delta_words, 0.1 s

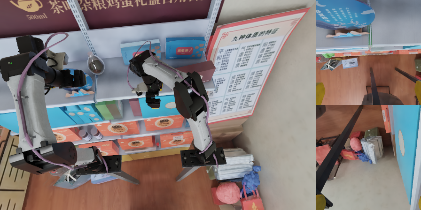R -10 716 425, 25 96 -9, 12 6 99, 94. L -363 537 391, -3 90 44, 99 -2 10, 94. Camera 1093, -2 88 47, 100 2 0

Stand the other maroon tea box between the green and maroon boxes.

R right 10 up 4 away 35 tipaway 2 ccw 11 tipright 4 open 1 L right 0 tipaway 0 open 1
